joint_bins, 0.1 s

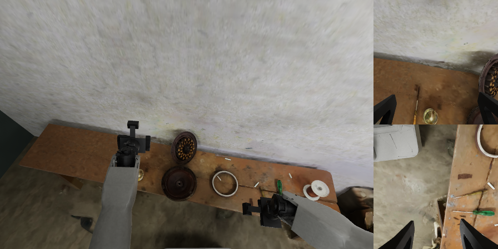R joints 2 -54 48 106 26 -46 51, 288 -254 334, 0 1 -100, 99 -12 0, 50. L joints -6 8 1 -97 0 39 0, 595 294 462, 78 9 -62, 1 -99 -13, 89. Torso joints -65. Base. Camera 162 59 1192, 57 0 -82, 0 -100 -1

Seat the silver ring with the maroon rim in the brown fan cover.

128 128 128 128 128 128 128 141 128 128 128 128 128 128 128 252 128 132 129 129
